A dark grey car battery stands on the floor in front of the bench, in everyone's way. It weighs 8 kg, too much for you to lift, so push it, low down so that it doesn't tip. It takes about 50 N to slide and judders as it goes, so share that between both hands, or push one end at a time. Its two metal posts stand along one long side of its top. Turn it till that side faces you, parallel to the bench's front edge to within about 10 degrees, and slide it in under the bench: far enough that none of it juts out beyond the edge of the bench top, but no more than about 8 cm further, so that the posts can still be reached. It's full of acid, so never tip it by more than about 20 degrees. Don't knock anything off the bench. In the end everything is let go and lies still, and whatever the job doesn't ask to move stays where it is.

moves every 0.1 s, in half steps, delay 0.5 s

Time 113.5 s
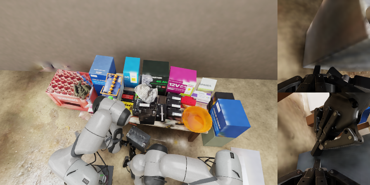C556 R474855350475525594529410532000e517721284 L469857352561576524576454453000e457691347

R551508573504518501500 L536468579518488490500
R551508573504518501500 L536468579518488490500
R556500576506520500500 L537462582519488487500
R560492575507522502500 L538458586518488485500
R564486575509524501500 L540456590520488485500
R569480576509524501500 L543454593520488485500
R572476579511526501500e507500527 L543452595521486482500
R572472581511528501500 L545450599521486482500
R574474585511526501500 L547452600521486482500
R572476579510526499500 L544452597520488485500
R572478579510524499500 L546456596520488485500
R572478579510524499500 L545454594518488485500
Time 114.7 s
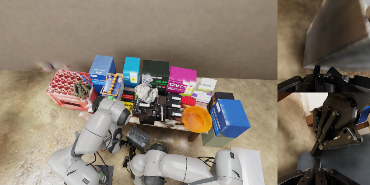C556 R474855350475524594530410532000e517721284 L469857353561575524575454453000e457692347

R572480579510524499500 L545454594518488485500
R572480581510526499500 L546454596518488485500
R572480585510526499500 L547456598520486485500
R574480585510526499500e510500535 L547454598520486485500
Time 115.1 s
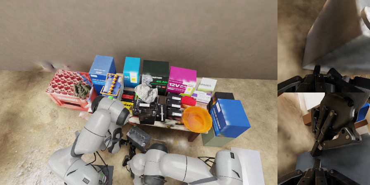C556 R475854351477524594532410530000e517720285 L469856354563573527575453453000e456692348

R575480588508526499500 L547452600520486485500
R574480585508526499500 L547452598520486485500
R574482580508524497500 L545452594518488485500
R574484585508524497500e510500535 L545452594518486485500
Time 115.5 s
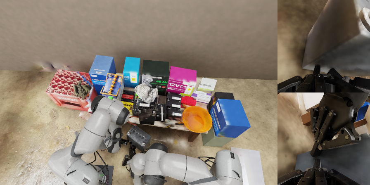C556 R475854352477523595532410530000e517720285 L470855355563573527575453453000e455691348

R574484586508526497500 L546450596520486485500
R576484586508526497500 L542446596520486485500
R576484586508526497500 L544446597520486485500e474470509
R576482586508526497500 L547448600519484483500e474472509
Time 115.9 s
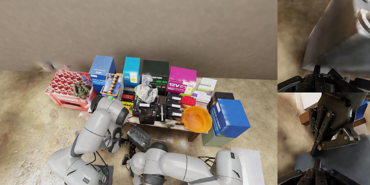C556 R475853353479523595533410529000e517720286 L470855356564571529575452454000e455691348

R577484583508524497500 L549450597518486483500
R576484579508524497500 L548452596518486485500
R576486578508524497500 L549454593516486486500
R576488578507524495500 L551458592516486486500
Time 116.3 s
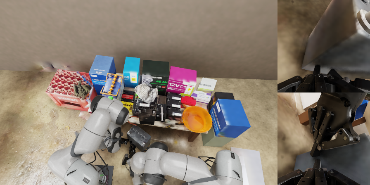C556 R475853354479523595534411529000e517720286 L470855357564571529575452454000e455691348

R576488579507522495500 L553458592516486486500
R577490581507522495500 L554458594516486484500
R578488579507522495500 L553456592516486484500
R577488581507524495500 L554454594516486484500e475478509
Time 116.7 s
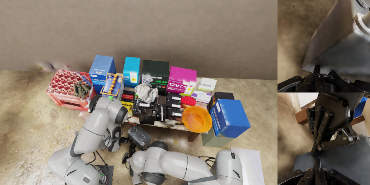C556 R476852356481523596535411528000e517720287 L471853359565569532575451455000e453691349

R579488581507524495500 L554454596515484482500e474478509
R579488581507524495500 L556454595515484482500
R579490583507522495500 L555454593515484482500
R579492581507522495500 L554454589515486482500
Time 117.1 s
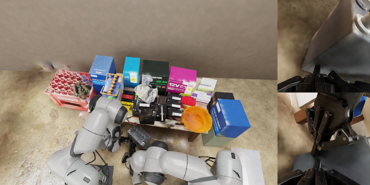C556 R476851356482522596536411528000e517719288 L471853360565568533575451455000e452691350

R579492576507522495500 L551454586513486483500
R579492574507522495500 L553454585513486483500
R581490574507522495500 L555454587513484483500e475480507
R582490573507522495500 L559454590512484481500e472480510
R582490573507522495500 L559454590512482481500
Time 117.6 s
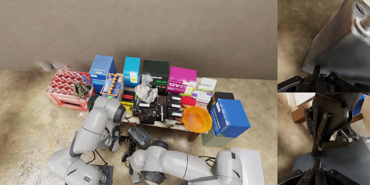C556 R476851358483522596537411527000e517719288 L472852362565567536575449457000e450691350

R582490573507522495500 L559450590512484479500e471478508
R584488572507522495500 L560450589510482480500e467480509
R585488574506522494500 L560450589509482478500
R584490572506522494500 L560452587510482480500
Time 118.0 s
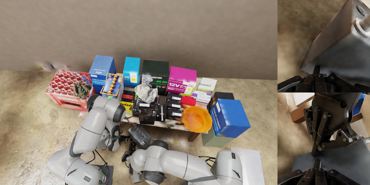C556 R477850359484522596537411527000e517719289 L472852363566566537575449458000e450691351

R582492573504520494500 L561454585510484480500
R583492569504520494500 L562458582508486480500
R583494569504520494500 L561458578506486481500
R583492569504520494500 L564458580505484479500e480484505
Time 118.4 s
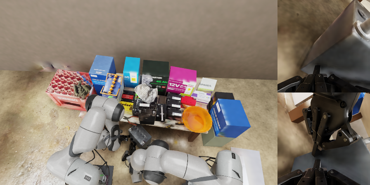C556 R477850360484521596537411526000e517719289 L472851365566564539575447461000e447691352

R585492568506520494500 L566456581505482477500e477486506
R585492568506520494500 L566456581507482478500
R585492564506520494500e511496532 L563454578505484479500e477484506
R588492565506520494500 L565454579505482477500e475484507
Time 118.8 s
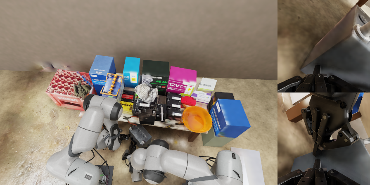C556 R477849361485521597538411525000e518719290 L473850366566563541575445463000e445691353

R587492563506520494500 L562454576505484479500
R589492562506520492500e511496532 L568454574505482477500e474484505
R590492564506520492500 L565452573504482475500e468484507
R590492564506518492500 L565452573505484479500e472484505
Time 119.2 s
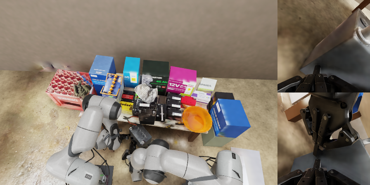C556 R478849362485521597538411525000e518719290 L473850367566562542575442467000e443691353

R588492565506518492500 L570454573505486479500
R588494565504518492500 L567460570507490483500
R585498562504518492500 L566464562507492485500
R500500500500500500500 L500500500500500500500
